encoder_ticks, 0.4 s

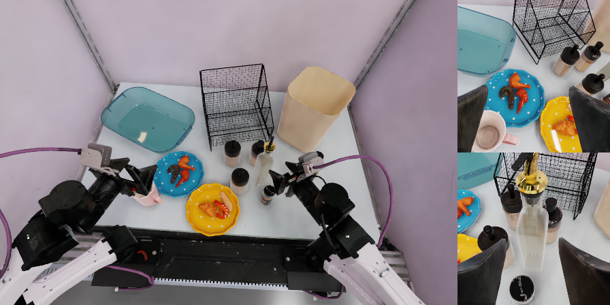R joints 34 25 24 -6 4 1, 222 -163 228, 86 51 -10, 51 -86 -1, 55. L joints -44 19 47 -37 -26 -15, 175 226 305, 94 -32 -13, -30 -94 19, 86. Camera -114 -8 864, 51 0 -86, 4 -100 2
2438,2330,2323,1982,2099,2055,55,1542,2261,2577,1626,1754,1875,86

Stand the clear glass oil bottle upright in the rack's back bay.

2401,2299,2236,2151,2047,2043,55,1542,2261,2577,1626,1754,1875,86
